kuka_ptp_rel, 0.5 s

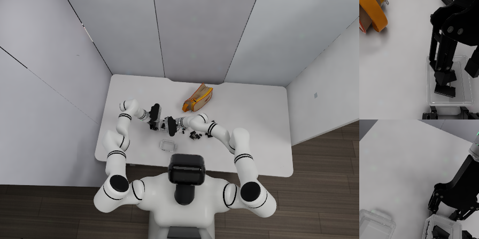R joints 65 117 -137 -45 -99 -36 114, 382 117 68, 17 56 -81, 94 16 31, 41. L joints -52 -105 90 23 123 71 -78, 393 174 17, 0 -33 -94, -100 8 -2, 39. Camera 15 12 1276, 32 2 -95, 4 -100 0

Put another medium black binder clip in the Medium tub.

R: PTP_REL {A1 -1.79, A2 -9.49, A3 -2.38, A4 -9.02, A5 -1.56, A6 -6.89, A7 4.17}
R: GRIP(46.9)
L: GRIP(0.0)
